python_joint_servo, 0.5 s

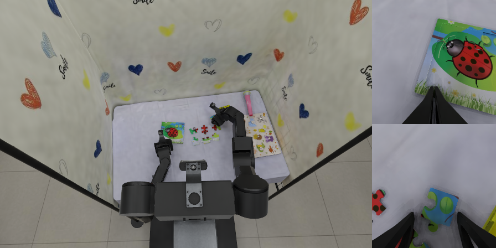R joints -39 9 2 -51 -11 54 65, 570 -174 14, 29 36 -89, 75 -66 -3, 57. L joints 2 -6 -22 100 1 33 -56, 427 158 17, 71 9 -69, 16 -99 2, 3. Camera -158 18 1271, 49 0 -87, -4 -100 -2
right.servo_j([-0.686, 0.150, 0.035, -0.895, -0.193, 0.935, 1.140])
right.gripper.move(0.057)
left.servo_j([0.042, -0.103, -0.387, 1.754, 0.024, 0.569, -0.971])
left.gripper.move(0.003)

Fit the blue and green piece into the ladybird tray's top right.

right.servo_j([-0.704, 0.148, 0.045, -0.890, -0.190, 0.937, 1.136])
right.gripper.move(0.058)
left.servo_j([0.037, -0.120, -0.380, 1.752, 0.016, 0.569, -0.974])
left.gripper.move(0.002)
